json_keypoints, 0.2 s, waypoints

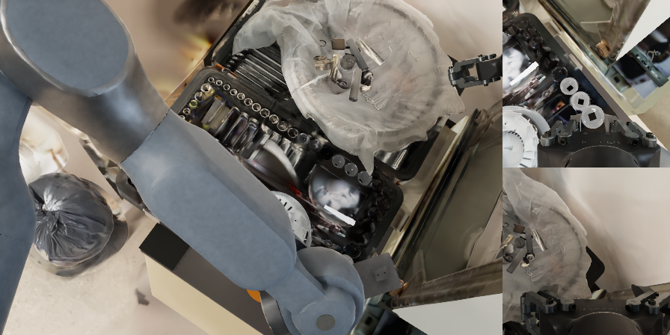R 674 -265 231, 54 -8 -84, 43 -83 36, 103. L 306 -161 37, 19 -27 -94, -82 -57 0, 33. Camera 143 51 870, 36 -4 -93, 29 -95 15
{"right": {"points": [608.9, -255.1, 331.5, 647.4, -214.0, 209.0, 700.2, -316.2, 253.2]}, "left": {"points": [283.0, -127.8, 150.6, 284.0, -175.9, 37.4, 328.0, -145.5, 37.5]}}

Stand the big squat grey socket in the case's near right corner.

{"right": {"points": [609.3, -255.5, 331.3, 647.6, -214.5, 208.6, 700.5, -316.6, 252.9]}, "left": {"points": [281.2, -129.5, 148.1, 287.3, -174.4, 35.0, 321.3, -151.0, 35.1]}}
